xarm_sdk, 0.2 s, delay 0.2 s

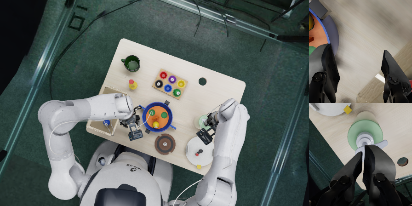R 426 -259 289, -23 12 -97, 50 87 -1, 0. L 290 95 128, -30 -26 -92, -61 79 -2, 56. Camera 334 -13 1535, 8 3 -100, 34 -94 0
right.set_servo_cartesian([425.6, -259.2, 289.3, -179.6, -15.1, 150.1])
right.set_gripper_position(0)
left.set_servo_cartesian([289.8, 95.5, 128.1, -178.6, -23.3, -142.6])
left.set_gripper_position(377)

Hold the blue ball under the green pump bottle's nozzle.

right.set_servo_cartesian([425.7, -259.4, 289.2, -179.7, -15.2, 150.1])
left.set_servo_cartesian([273.3, 158.3, 123.9, -179.4, -28.9, -137.9])
left.set_gripper_position(385)
